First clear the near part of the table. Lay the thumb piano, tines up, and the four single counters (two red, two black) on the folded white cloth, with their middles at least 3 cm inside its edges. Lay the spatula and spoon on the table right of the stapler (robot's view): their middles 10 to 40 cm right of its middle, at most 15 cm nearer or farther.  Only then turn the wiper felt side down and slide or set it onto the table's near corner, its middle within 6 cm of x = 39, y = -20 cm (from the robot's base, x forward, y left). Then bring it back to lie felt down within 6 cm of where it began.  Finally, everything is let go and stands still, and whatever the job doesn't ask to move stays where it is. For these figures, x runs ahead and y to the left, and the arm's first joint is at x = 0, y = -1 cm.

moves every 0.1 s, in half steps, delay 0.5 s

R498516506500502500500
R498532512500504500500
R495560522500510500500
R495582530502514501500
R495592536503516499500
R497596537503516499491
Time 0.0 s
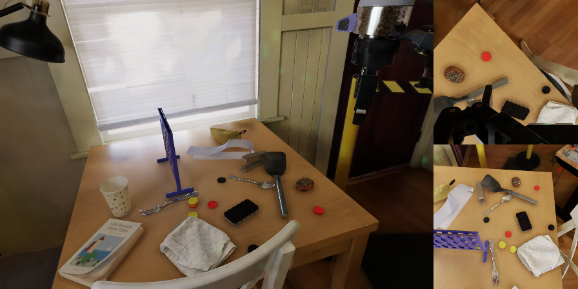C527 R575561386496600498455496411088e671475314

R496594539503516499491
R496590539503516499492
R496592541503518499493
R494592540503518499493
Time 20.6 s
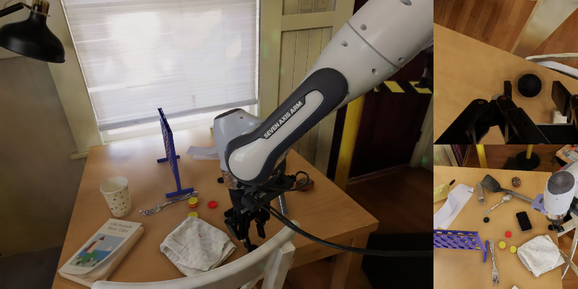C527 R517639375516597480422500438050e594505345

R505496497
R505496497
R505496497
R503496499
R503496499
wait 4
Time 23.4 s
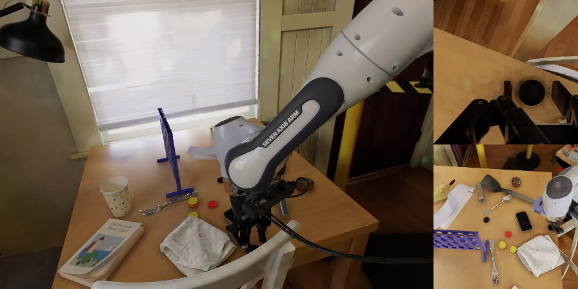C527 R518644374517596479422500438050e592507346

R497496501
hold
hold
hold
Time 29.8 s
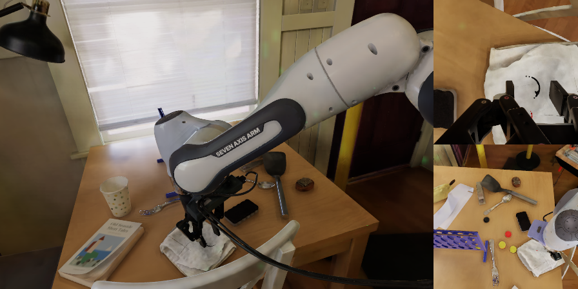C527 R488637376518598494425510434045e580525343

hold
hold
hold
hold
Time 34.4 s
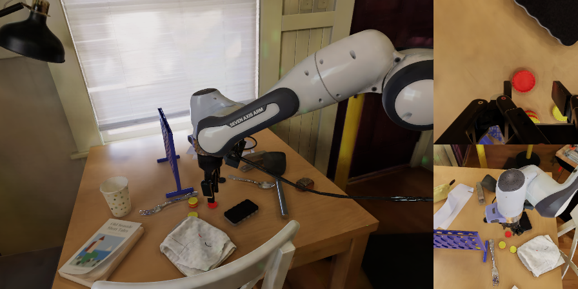C527 R489638422500600498477498403050e586535362

R493508508
R496506505
R499504502
hold
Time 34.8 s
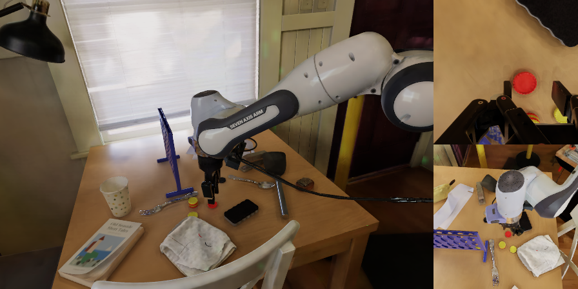C527 R489639422499600499478499403050e586536363

R503496499
R503496497
R505496497
R506498495
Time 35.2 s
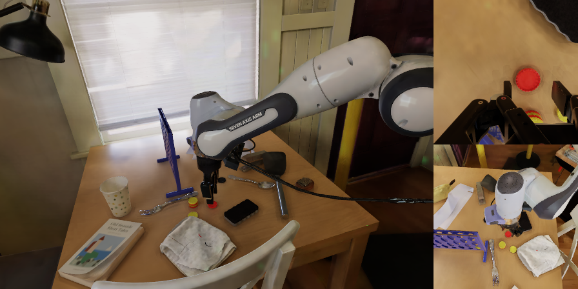C527 R488640423499600500479499402050e586537363

R505498497
R505498497
R503498499
R503498499
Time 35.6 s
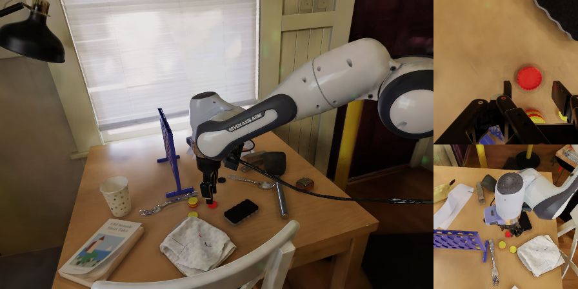C527 R488640423499600500479500402050e586538363

hold
hold
hold
hold
hold
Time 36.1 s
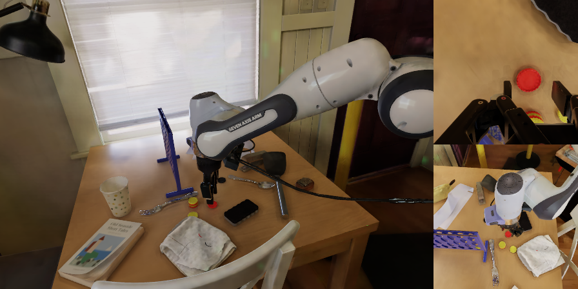C527 R488640423500600499479499402050e586538363

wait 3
R501508498
R501518498
R499524497
R498530499
R496534499
R496532501
R493532502
R491532503
R488530505
R486524506
R483520507
R483516507
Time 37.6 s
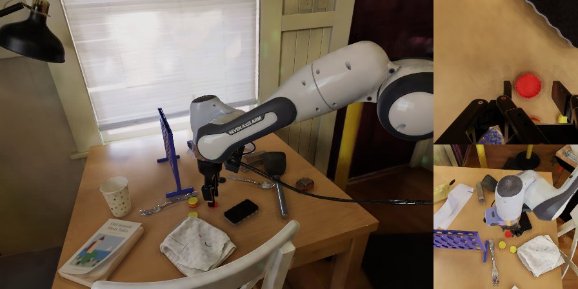C527 R489643422501600499479499402050e585539363

R483516507
R486516506
R486516506
R486514504
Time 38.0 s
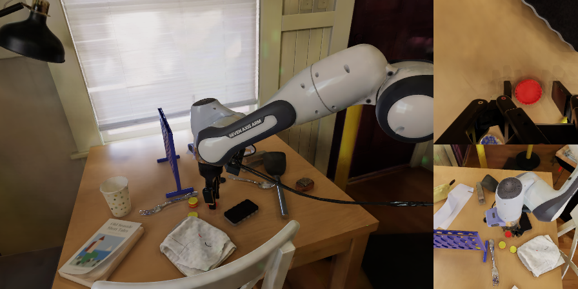C527 R490645422501600498479499402050e585540363

R488512505
R491506503
R495502503
hold
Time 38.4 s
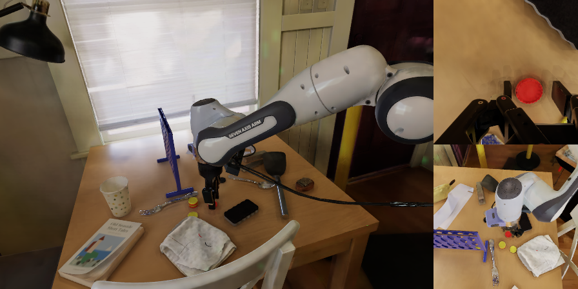C527 R489645422501600498479499402050e585541363

hold
hold
hold
hold
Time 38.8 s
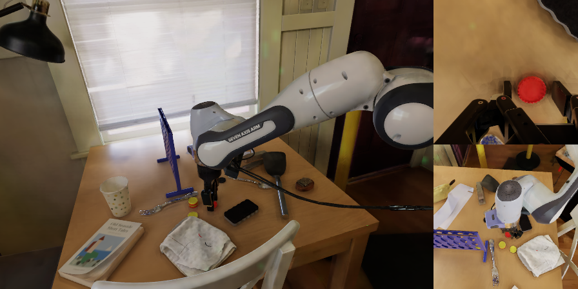C527 R488647423500600499479499402050e585543363

R503498499501500498460
R503498499501500498460
R503498499501500498460
R504500499501502498461
R506502500501502498470
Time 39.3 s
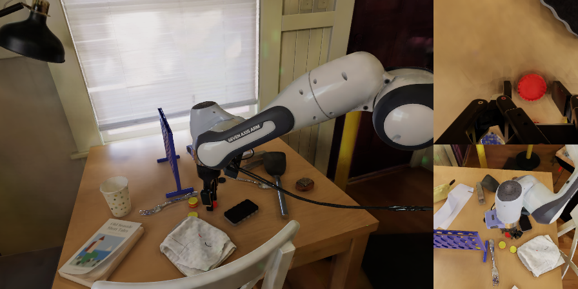C527 R487647423499600499479499402049e585543363

R506502500501502498470
R506502500501502498470
R506502500
R506502500
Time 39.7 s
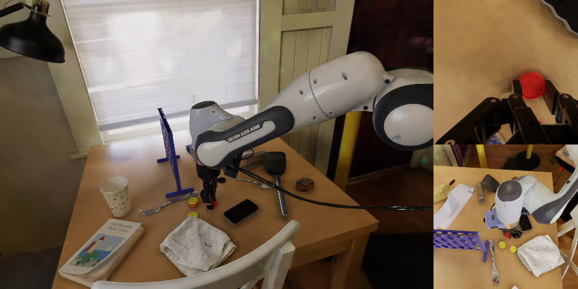C527 R487646423499600500480499402030e585543363

R506502500
R506502500
R506502500
R506502500
R506502500
R506502500
R506502500
R506502500
R506502500
R506502500
R506484500
R506468500
R498434485
R490400465
R480402437500500500490
R475418414
R478444409
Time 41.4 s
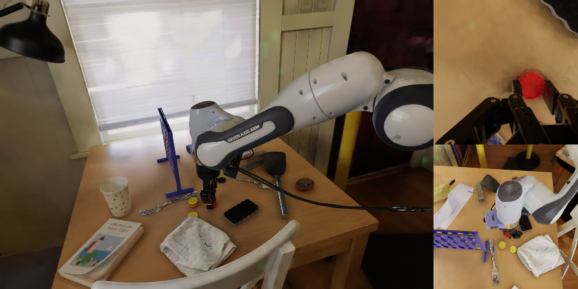C527 R487646423499600500479500402030e584542362

R480470405499498497490
R480484410
R480490418500500500490
R486488445
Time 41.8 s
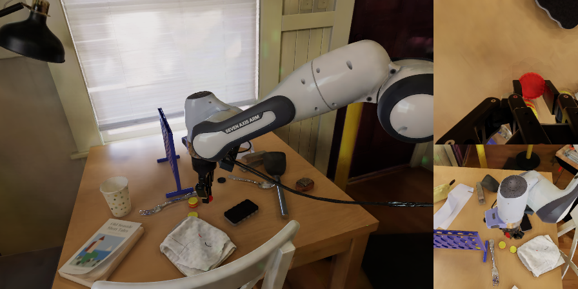C527 R482635418497600501478501402030e584537360

R487490456
R488492465
R487494467
R486494466501500504490
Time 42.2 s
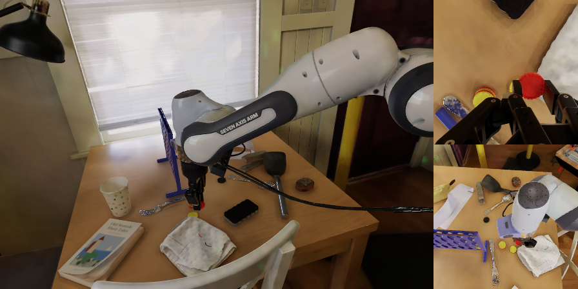C527 R478633404499600501479501402030e582533355

R484494470
R488492473
R491496481
R493500487
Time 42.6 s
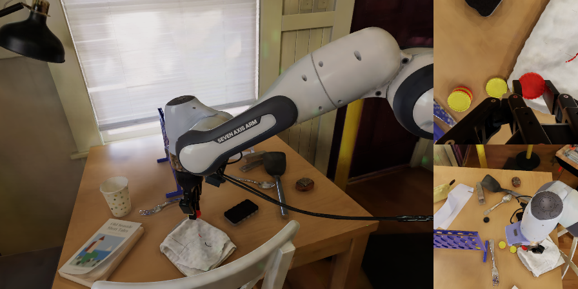C527 R476634398499600501479501402030e581532352

R494504492
R494506494
R493504496
R491502495
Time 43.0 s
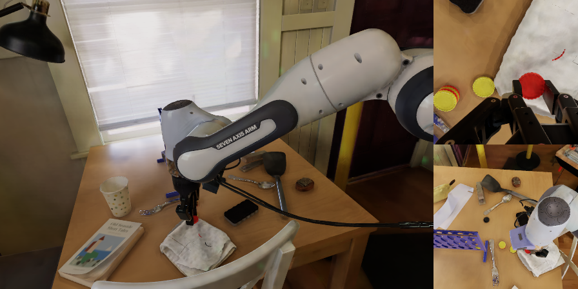C527 R474635394498600502479501402030e581532350

R490498497
R490498497
R492498498499500504515
R495498496499500504515
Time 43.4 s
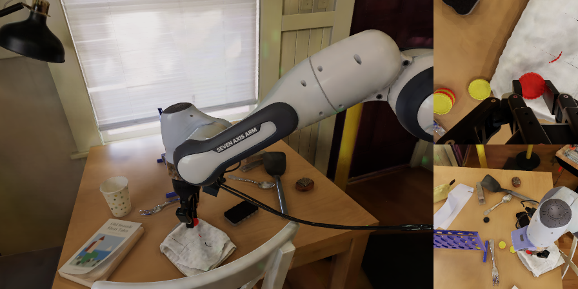C527 R474636393499600501479501402030e580532350

R497498497499500502515
R499498496497500501509
R501496496
R501496498
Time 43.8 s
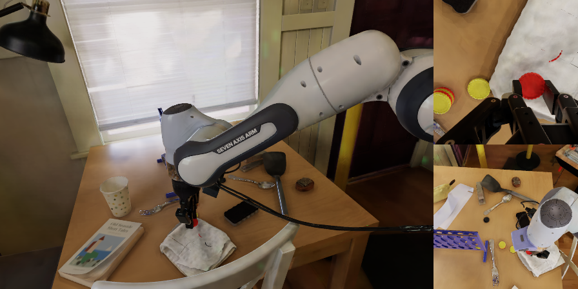C527 R473636393497600502479501402030e580532350

hold
hold
R502496501
hold
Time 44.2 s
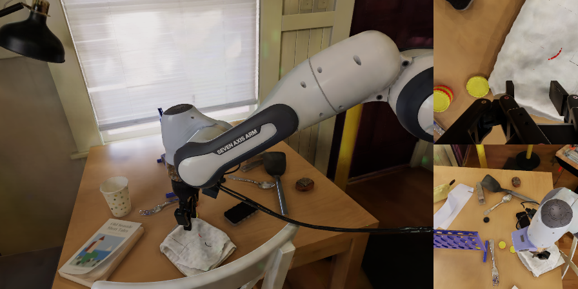C527 R473637393497600502479501402045e580532350

hold
hold
hold
hold
